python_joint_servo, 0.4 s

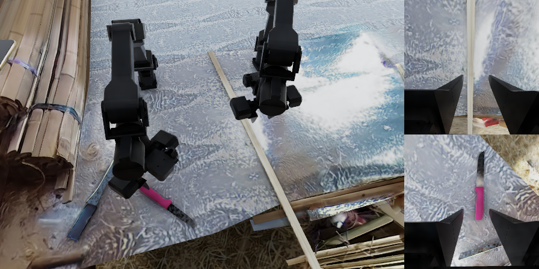R joints -6 129 113 -69 -7 -47, 460 -260 79, 11 12 -99, 66 -75 -2, 49. L joints -24 122 107 -82 1 154, 350 72 104, -11 3 -99, -3 100 3, 48. Camera 824 -221 690, -61 15 -78, 24 97 0
right.servo_j([-0.109, 2.257, 1.975, -1.198, -0.127, -0.823])
right.gripper.move(0.049)
left.servo_j([-0.426, 2.122, 1.866, -1.426, 0.015, 2.688])
left.gripper.move(0.048)

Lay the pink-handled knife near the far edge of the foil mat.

right.servo_j([-0.112, 2.184, 1.954, -1.249, -0.128, -0.824])
right.gripper.move(0.048)
left.gripper.move(0.049)
